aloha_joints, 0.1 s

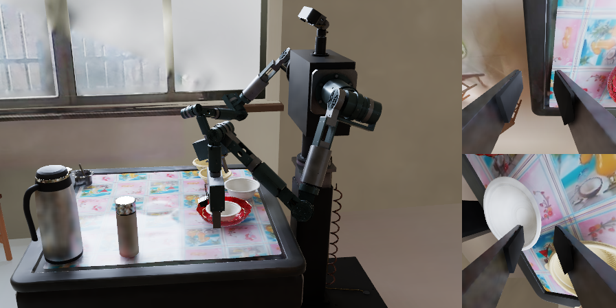R joints -51 74 46 -86 61 110 -12, 357 -149 105, -34 20 -92, 80 -45 -39, 36. L joints -110 -73 112 -117 -29 127 -35, 422 417 167, -1 0 -100, 0 -100 0, 35. Camera 514 1777 889, -10 -93 -34, -99 10 0
[-1.914, -1.275, 1.954, -2.049, -0.501, 2.221, -0.602, 0.44, -0.886, 1.295, 0.805, -1.494, 1.062, 1.925, -0.201, 0.45]

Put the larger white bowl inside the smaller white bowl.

[-1.914, -1.275, 1.954, -2.049, -0.501, 2.221, -0.602, 0.45, -0.886, 1.295, 0.805, -1.495, 1.062, 1.925, -0.203, 0.45]
